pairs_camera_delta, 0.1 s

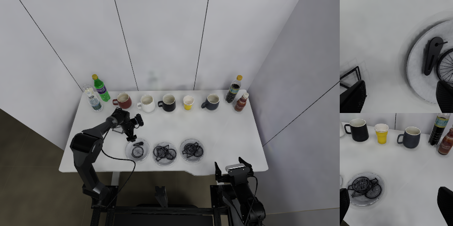R 252 215 803, -11 -52 85, 98 -19 1, 100. L -228 126 1098, 4 52 86, 40 78 -49, 79. Camera 1077, -1 -51 -86

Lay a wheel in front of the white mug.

L: position x=+37 y=+12 z=-16 rotation rx=+1.8 ry=-0.8 rz=-3.3 grip=+1
